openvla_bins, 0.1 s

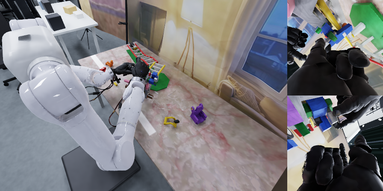R -59 -198 844, -64 -52 57, -73 63 -25, 38, tips -20 -127 181, -17 -176 185, -18 -134 104, -4 -136 98, 14 -135 95. L -58 -166 911, 83 20 -52, 50 -68 54, 8, tips 19 145 189, 15 164 178, 1 131 108, 14 131 99, 30 132 94. Camera 773, 0 -66 -75

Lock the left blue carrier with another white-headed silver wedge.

128 128 128 128 128 128 108 128 128 128 128 128 128 128 128 128 128 128 128 128 128 128 128 128 129 128 128 128 0 128 128 128 128 128 128 128 128 128 128 128 128 128 128 128
